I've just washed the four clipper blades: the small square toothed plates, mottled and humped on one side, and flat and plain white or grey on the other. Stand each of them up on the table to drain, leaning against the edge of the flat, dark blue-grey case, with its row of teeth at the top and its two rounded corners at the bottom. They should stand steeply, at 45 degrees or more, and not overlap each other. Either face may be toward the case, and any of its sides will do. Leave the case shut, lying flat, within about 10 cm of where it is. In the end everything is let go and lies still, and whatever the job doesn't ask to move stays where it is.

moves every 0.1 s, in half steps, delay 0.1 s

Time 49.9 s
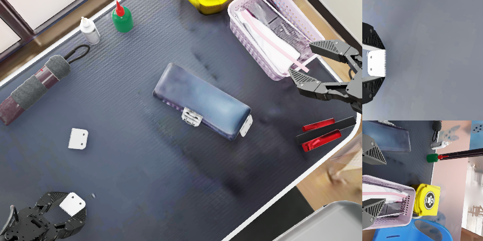C579 R554698317439559553564497577061e645594284 L440739247528590534422501562045e414629162

L503466505496490505490
L507464508492480507490
L518466512491474508490
L519470515490468510490
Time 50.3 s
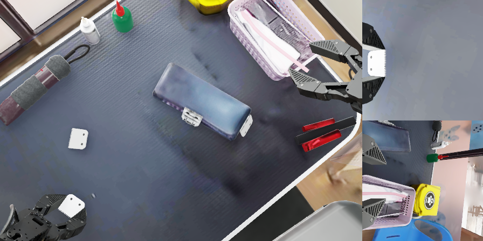C579 R554698317439559553564497577061e645594284 L441733247520593532413501550045e413628166

L526474516487470507490
L522480515487468507490
L522484515487466507490
L524486512485468506490
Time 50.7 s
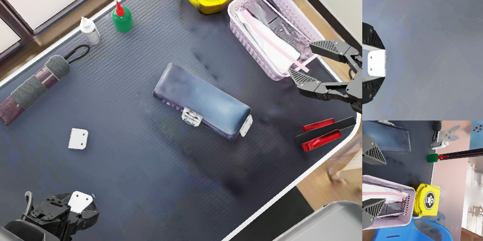C579 R554698317439559553564497577061e645594284 L447729249508596525404501526045e412628178

L526488516485468503490
L527490514485466503490
L527494511485464503490e507516546
L527494508484466500490e507518539
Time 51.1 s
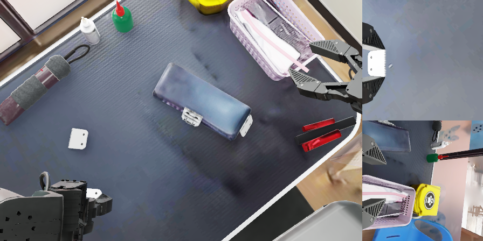C579 R554698317439559553564497577061e645594284 L453726251500599514400500501045e413629190

L531494512484466497490
L530494514486466499490
L530496511485466496490
L529496508484466495490
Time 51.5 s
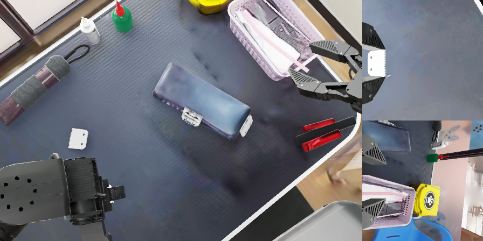C579 R554698317439559553564497577061e645594284 L459725253500600503403501475045e414631198

L530496511485466496490
L532496511487466494490
L532496511485464493490
L531496512486464492490
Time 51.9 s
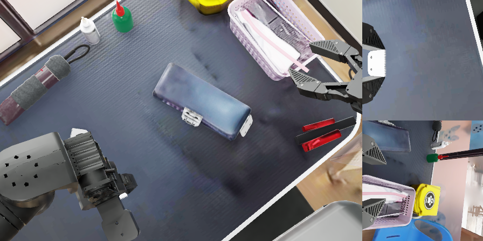C579 R554698317439559553564497577061e645594284 L466724254505600491413500451045e416633202

L531496512489466491490
L531496512488466490490
L533498513488466490490
L533498513490466490490e506524499
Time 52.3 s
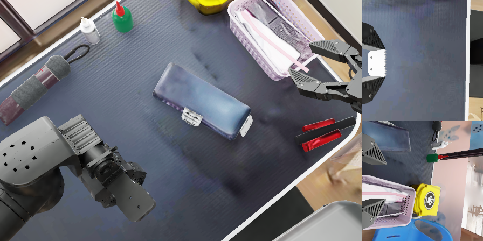C579 R554698317439559553564497577061e645594284 L472724256515598485429500430045e417636204

L534498512490466487490e503526493
L535496510491464485490
L533498513493464487490
L534498512493466487490
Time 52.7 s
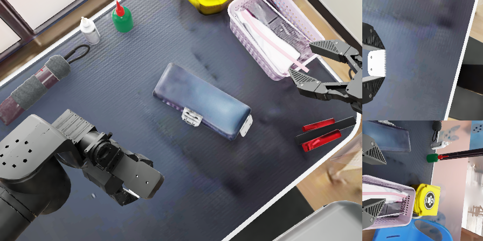C579 R554698317439559553564497577061e645594284 L479724258528595484450500414045e417639203

L537498512493466484490
L534496512495466483490
L534498512497466485490
L535498510495466483490
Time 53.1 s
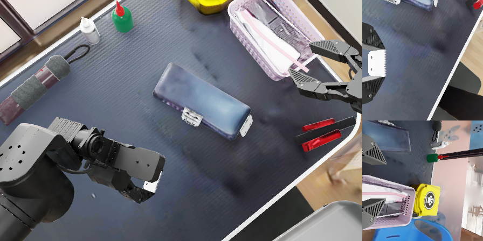C579 R554698317439559553564497577061e645594284 L486724261542590489474500404045e417642199

L535498510497466482490
L534500512498464483490
L534500512500464484490
L535500510501466483490
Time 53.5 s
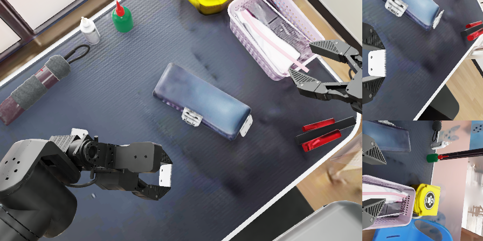C579 R554698317439559553564497577061e645594284 L493724263554584500500500400045e417646194

L535500510503466484490e506528461
L534500512503466484490e507530459
L537498512504466483490
L534502512504466483490
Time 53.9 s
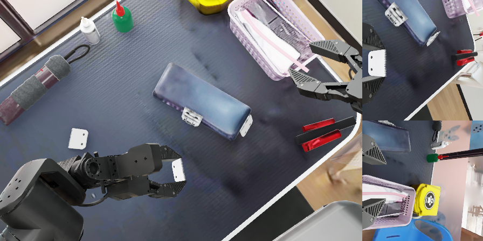C579 R554698317439559553564497577061e645594284 L499725266561577517526501404045e418651186

L534504509505466484490
L531504509507468485490
L523500503503482490490
L519500505505484491490
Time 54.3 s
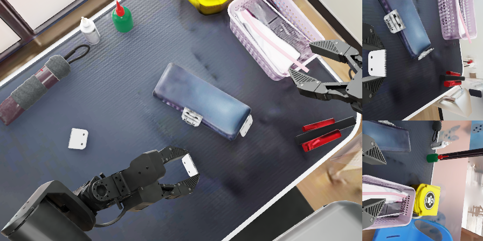C579 R554698317439559553564497577061e645594284 L505726268563570532546500411045e419654180

L517500514506480492490
L520502503505482491490
L515498504503488493490
L512500504503486493490
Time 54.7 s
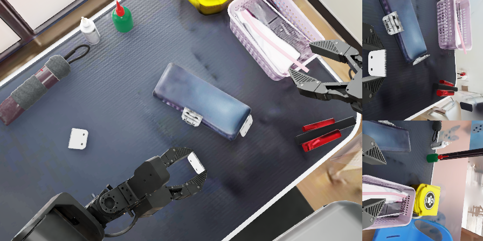C579 R554698317439559553564497577061e645594284 L507727269562566543557500418045e421657176

L512500510506480492490
L516504505506480492490
L513502503505486494490
L507498501504494495490
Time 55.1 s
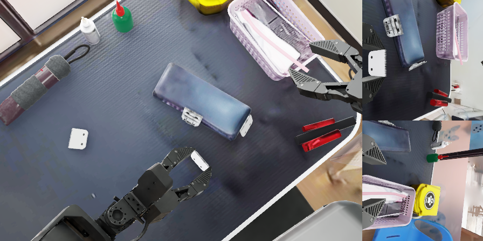C579 R554698317439559553564497577061e645594284 L509728271558561553567501426045e422659173

L504496501
hold
hold
hold
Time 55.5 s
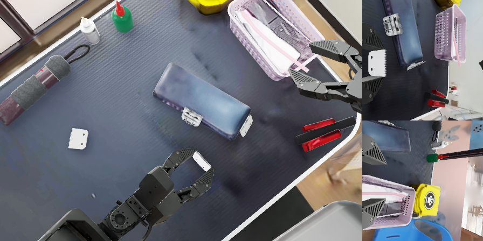C579 R554698317439559553564497577061e645594284 L510728271559560554568500426045e423660172

hold
L503502505504488495490
L507506508506476492490
L508510499505478491490
L508508499506478492490
L506510502509472492490
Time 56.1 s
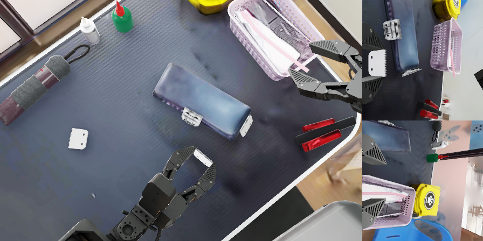C579 R554698317439559553564497577061e645594284 L510728273551554567579501439045e425663169

L508510496508476491490
L508510493505482494490
L504504498503490497490
L505502497
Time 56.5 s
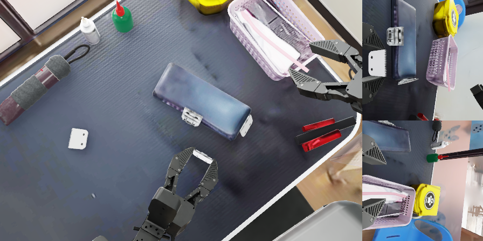C579 R554698317439559553564497577061e645594284 L511730273543548576587500451045e428666166

hold
hold
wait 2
L508500512
L517504524
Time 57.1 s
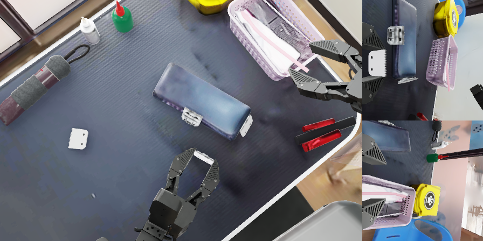C579 R554698317439559553564497577061e645594284 L512730274543548576587500451045e429667167

L518504532
L515504532
L513504531499500502490
L513506528
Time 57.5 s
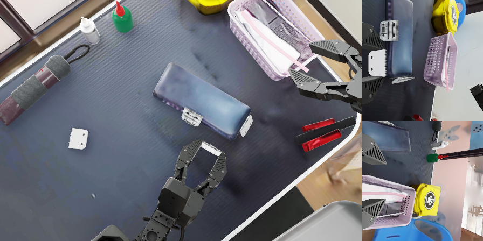C579 R554698317439559553564497577061e645594284 L516731279544549576587499450045e431671171

L505502519
L503506515
L505508517
L506506515499500502490
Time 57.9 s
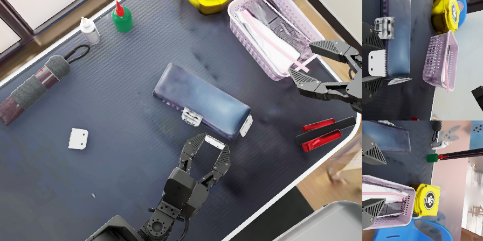C579 R554698317439559553564497577061e645594284 L518733283543549576587499450045e432673174

L503506512
L502506514
L501506511
L501506508
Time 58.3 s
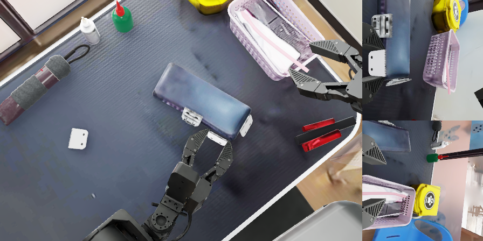C579 R554698317439559553564497577061e645594284 L519734285543550575587499451045e434674176

L501506508
L502504507
L502502504
hold
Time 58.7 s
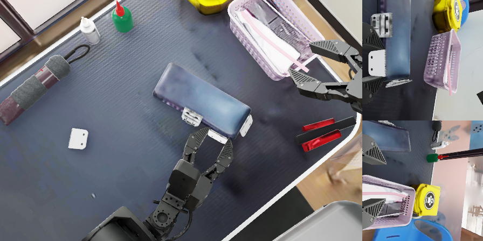C579 R554698317439559553564497577061e645594284 L519735286543550575587500451045e434675177

hold
L500500500500500500514
L502500501500500500510
L502500501500500500507
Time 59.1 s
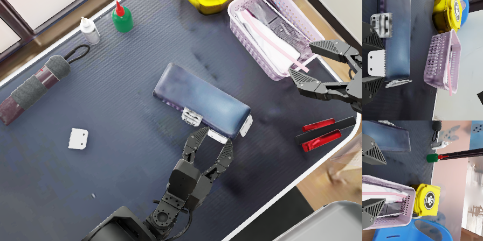C579 R554698317439559553564497577061e645594284 L519735286543550575587500451052e434675177

hold
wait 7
L493490489
L486482479
L478470477499488502500
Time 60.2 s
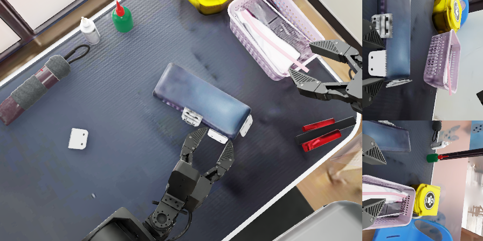C579 R554698317439559553564497577061e645594284 L517734284543550575587500451053e433674176

L475462480495478503500
L474460482492472501500
L464464487490466502500
L459472490489464501505
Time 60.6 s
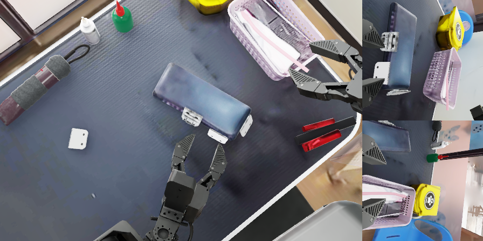C579 R554698317439559553564497577061e645594284 L509728281523556579596501471053e432672171

L459472493489466501505
L454478497489466501505
L454480499487466500500
L454484499486466499500e520520501
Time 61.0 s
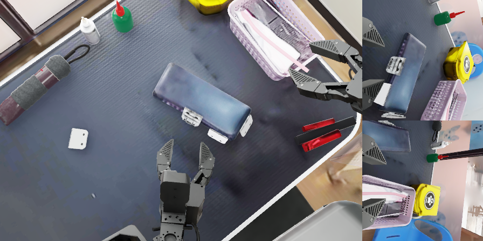C579 R554698317439559553564497577061e645594284 L499725279502564576600500497058e434673170

L453482501486466499500e522524505
L452486502484464497500
L451486504485466496500
L449490506484466495500
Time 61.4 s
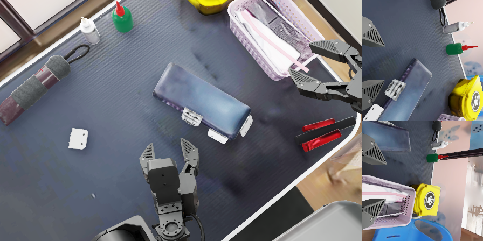C579 R554698317439559553564497577061e645594284 L489722279484573566597500523059e437677173

L445492505484466495500
L447490509483466492500
L444494509483466492500
L444494512485468490500
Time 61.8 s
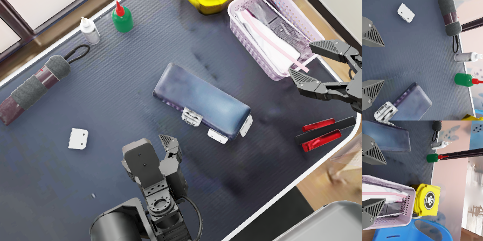C579 R554698317439559553564497577061e645594284 L478722279474583550589500546059e436676180

L445496507482468488500
L441496507480468489500e388358605
L428500501476468491500e419378581
L423498507479468491500
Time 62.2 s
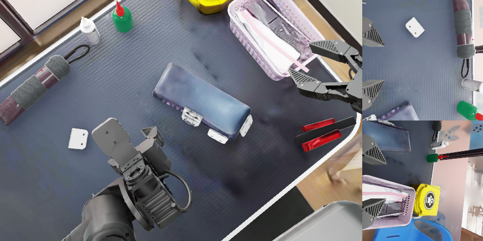C579 R554698317439559553564497577061e645594284 L468722279475592530576499565059e426664192

L437498511483470486500
L441502509484470482500
L441500509485472480500e481460511
L444502509485472480500e480456512
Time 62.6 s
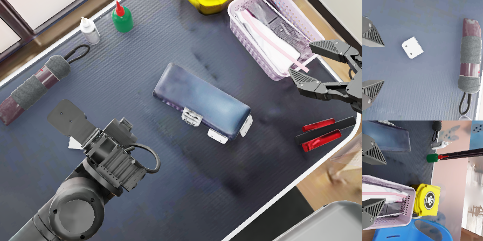C579 R554698317439559553564497577061e645594284 L458723280484598513561499579059e422655196

L443502511485472480500
L453508508486474476500
L454506509487474474500
L460508509486476473500e491474511
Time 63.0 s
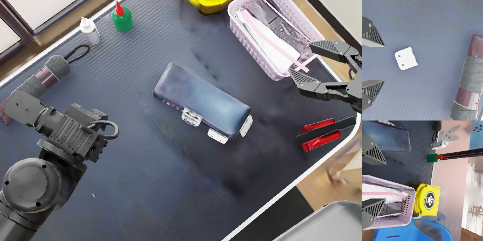C579 R554698317439559553564497577061e645594284 L449725281501600500545500589059e419650197

L465510508487478474500e493474512
L472506506493486487500
L480508502494486485500
L489510501493486477500
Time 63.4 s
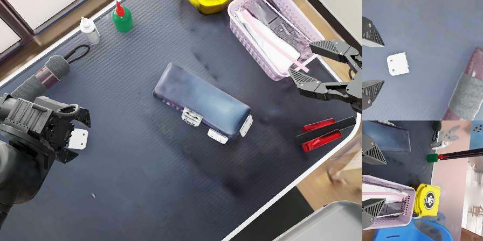C579 R554698317439559553564497577061e645594284 L445726282517598494534500594059e419647199

L485508503494488482500
L488508503495488481500
L495510503493486474500
L489512501493486479500
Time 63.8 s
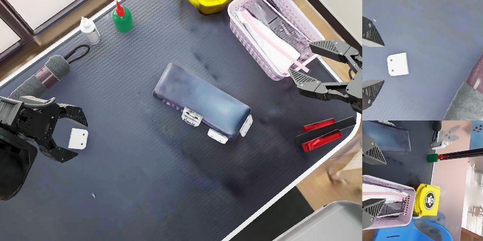C579 R554698317439559553564497577061e645594284 L443728282534594491525500597059e420650200

L492510501495486478500
L497508500494486472500e532562505
L500508503496486473500
L502508501496488479500
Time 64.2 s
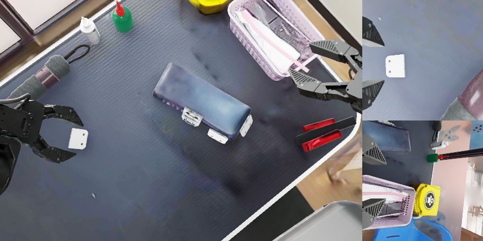C579 R554698317439559553564497577061e645594284 L442730282549586491517501599059e424656201

L502502501499494489500
hold
hold
hold
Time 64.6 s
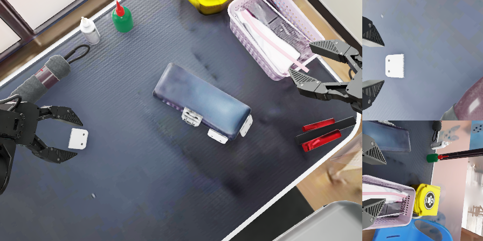C579 R554698317439559553564497577061e645594284 L442730282553584492514500599059e426660202

hold
L500510503
L499520507
L498524506
L497522503
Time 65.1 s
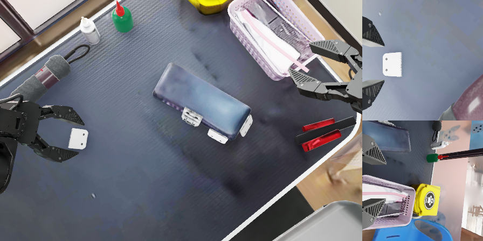C579 R554698317439559553564497577061e645594284 L442733283554584492515500599059e427661204

L499516502
L499514502
L499516502e512514504
L500514500e512514502
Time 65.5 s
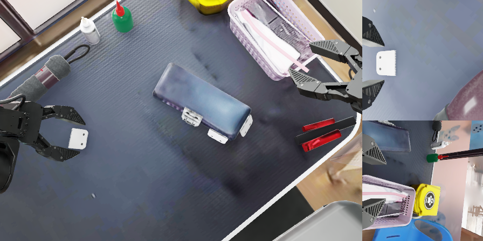C579 R554698317439559553564497577061e645594284 L442736284553584492515500599059e428662205

L502510501
L497510500
L499508502
L500506500
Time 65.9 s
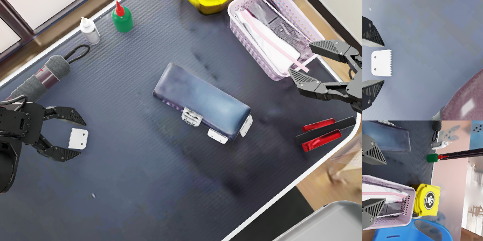C579 R554698317439559553564497577061e645594284 L442738284554584492515500599059e430663206

L500504500500498500474
L498504499500498500474
L498502499500500500480
L500500500500500500489
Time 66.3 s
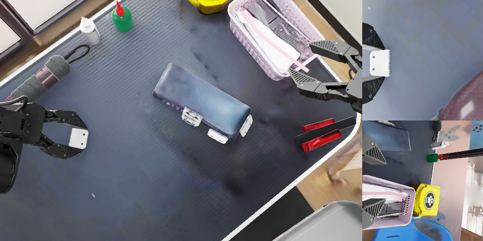C579 R554698317439559553564497577061e645594284 L442738284554584492514500599045e430663206

L497500500500500500489
L497500500500500500489
hold
hold
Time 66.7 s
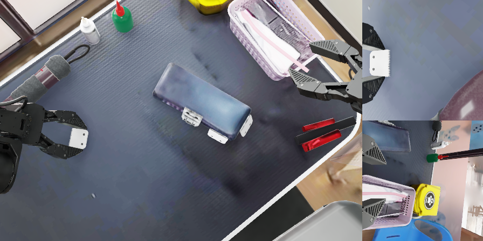C579 R554698317439559553564497577061e645594284 L442738284555583492514500599045e430663206

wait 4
L502488501
L503476500
L504468501502510510490
L506466502505518517490
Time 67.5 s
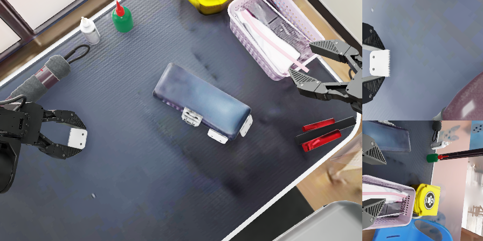C579 R554698317439559553564497577061e645594284 L441735283552585491516501599045e429662205

L516468505507526521490
L517472504506530525490
L523474506508530525490
L525476507511530524490
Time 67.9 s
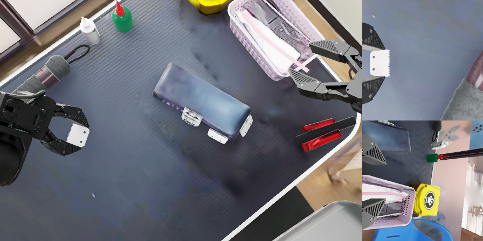C579 R554698317439559553564497577061e645594284 L444730285534593487535500594045e426657205

L528480507512530523490
L531480507512530523490e486472504
L531482507512530523490e483466505
L529484505514532524490
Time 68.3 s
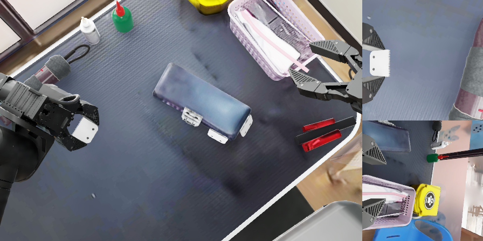C579 R554698317439559553564497577061e645594284 L449726286515598490553500585045e424654205

L533488506517532521490
L533488506516530518490
L533488506516530518490e488470503
L535488508519530518490e486464504
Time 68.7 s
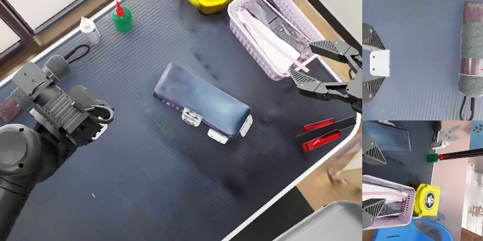C579 R554698317439559553564497577061e645594284 L456724288499600501570500571045e422651205

L531490507519532518490
L535492505520530516490
L535492505522530515490
L537494504521530512490e492488494
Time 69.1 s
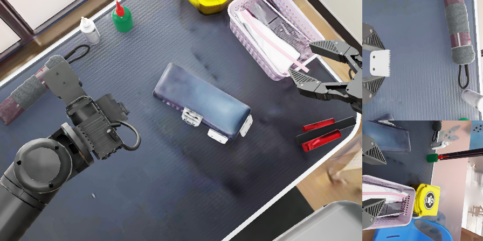C579 R554698317439559553564497577061e645594284 L461721291488598518584500554045e421647205

L537498504520530511490e493486492
L535496505521530512490
L536496506524530509490
L539498503523530506490
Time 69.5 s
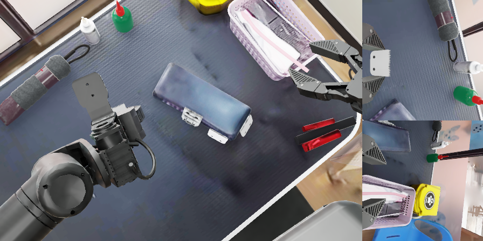C579 R554698317439559553564497577061e645594284 L467720293486591538594500535045e419647202

L537502502523530506490
L539502503523530506490
L537504502523530503490
L539504503523530503490
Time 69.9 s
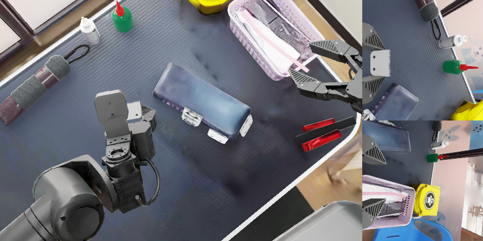C579 R554698317439559553564497577061e645594284 L474720296492582557599500513045e418648197

L534508502523528500490
L537508504522528498490
L532510505522528498490
L532512505522528498490
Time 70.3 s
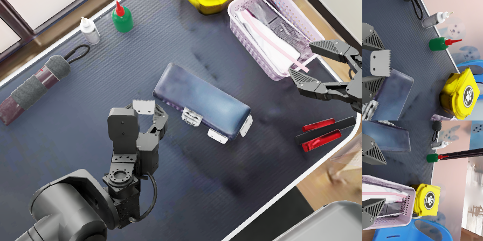C579 R554698317439559553564497577061e645594284 L481720298506569572600500491045e418650192

L514512498512514497490
L513512500512514497490
L517508508518520497490
L510516500511514496490
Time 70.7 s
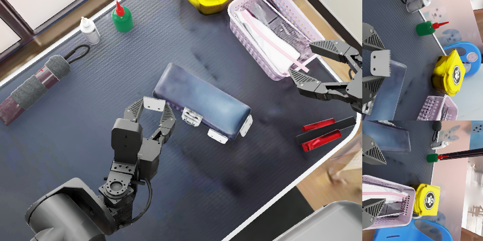C579 R554698317439559553564497577061e645594284 L485721300518559579597501477045e418652188

L507514501512516494490e506518479
L509508505519522492490e509522479
L500512503515514494490
L500512503515516494490
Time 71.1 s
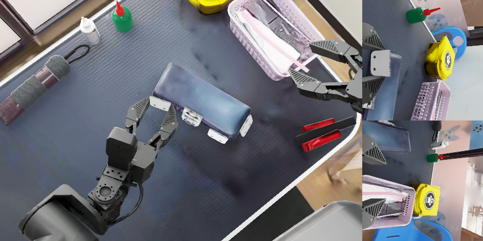C579 R554698317439559553564497577061e645594284 L486723301530549582594500465045e420655186

L507510503517524491490
L499512502516518493490
L497510500512512494490
L501508498505508497490
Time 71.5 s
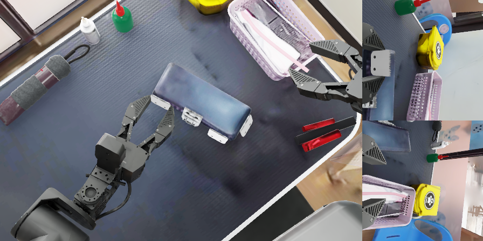C579 R554698317439559553564497577061e645594284 L488724301545537581588500452045e421658186

L500504500
hold
hold
hold
